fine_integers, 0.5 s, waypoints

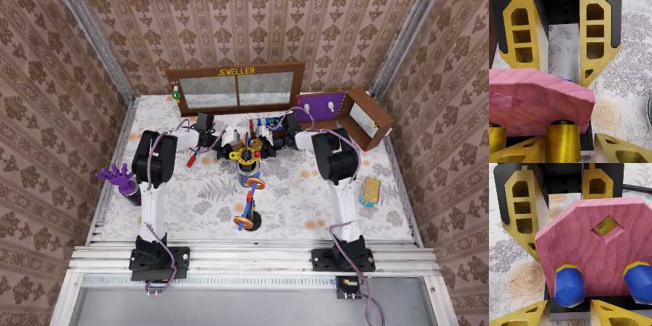R 422 -11 41, -3 93 -37, 100 2 -3, 23. L 416 41 42, 1 -87 -50, -100 -2 1, 27. Camera -172 -22 947, 50 4 -86, 2 -100 -4
42174,-1125,4054,-14775,-14712,-9686,2307,41582,4146,4238,15971,-15668,9203,2715

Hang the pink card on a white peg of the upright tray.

42216,-2986,5479,-14400,-14781,-9776,2289,41909,6508,5294,15972,-15662,9449,2579
